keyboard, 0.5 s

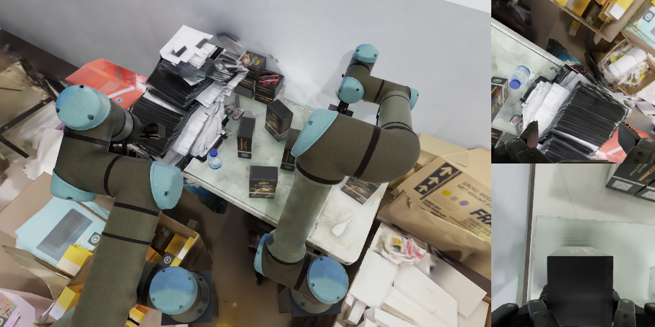R 386 908 757, 0 100 0, -44 0 -90, 60. L -284 632 457, -4 89 45, -100 -2 -7, 87. Camera 1041, 0 86 51, 100 0 0

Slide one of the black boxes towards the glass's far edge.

R> d3 w4 e1 x1
